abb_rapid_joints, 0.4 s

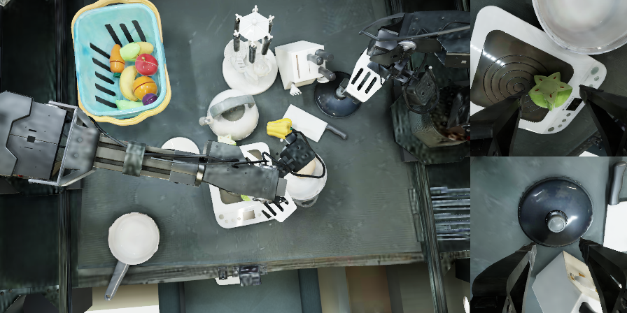R joints -24 -19 48 0 60 -162, 91 -258 86, 0 0 -100, -76 65 0, 47. L joints -14 35 -21 1 74 -52, -126 -24 67, 0 -2 -100, -80 -61 1, 60. Camera -133 20 733, 12 -1 -99, -8 -100 0
T_ROB_R: MoveAbsJ [-23.5,-18.6,48.0,0.4,59.9,-162.5], vmax, fine, tool0;
T_ROB_R: g_MoveTo 47.1;
T_ROB_L: MoveAbsJ [-13.8,35.1,-21.1,0.7,73.6,-52.4], vmax, fine, tool0;
T_ROB_L: g_MoveTo 59.8;

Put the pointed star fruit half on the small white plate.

T_ROB_R: g_MoveTo 46.3;
T_ROB_L: MoveAbsJ [-13.8,36.8,-21.1,0.6,74.0,-52.4], vmax, fine, tool0;
T_ROB_L: g_MoveTo 60.6;
